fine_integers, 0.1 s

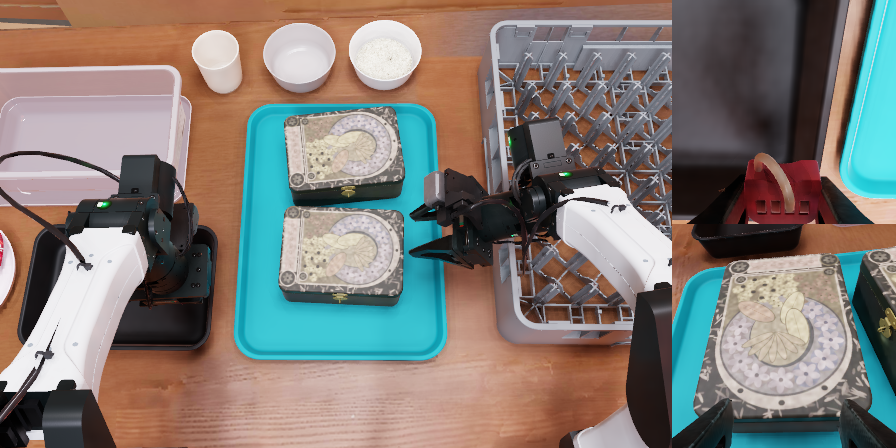R 309 -71 123, 3 84 -54, 99 -10 -10, 50. L 250 244 95, 0 -3 -100, 1 -100 3, 31. Camera 27 34 911, 36 1 -93, -3 -100 -2
30893,-7106,12287,-17225,-14837,-8389,5030,25032,24395,9536,31097,211,30,3090

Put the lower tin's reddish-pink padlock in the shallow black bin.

32239,-7974,14525,-16865,-15496,-9362,4956,25716,28273,8439,31257,-700,347,1846
